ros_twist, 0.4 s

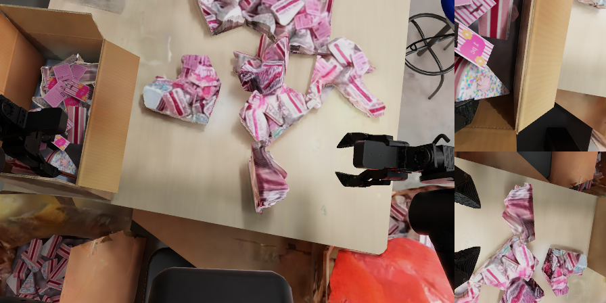R 379 -240 343, 14 47 -87, 99 0 16, 54. L 333 411 263, -18 -24 -95, -98 -8 21, 42. Camera 166 -7 1273, 22 2 -98, 8 -100 0

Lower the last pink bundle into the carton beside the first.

right_twist: {linear: {x: 0.000, y: 0.000, z: 0.000}, angular: {x: 0.00, y: 0.00, z: 0.00}}
right_gripper: {position: 0.054}
left_twist: {linear: {x: -0.001, y: -0.001, z: -0.093}, angular: {x: 0.00, y: 0.00, z: 0.00}}
left_gripper: {position: 0.000}
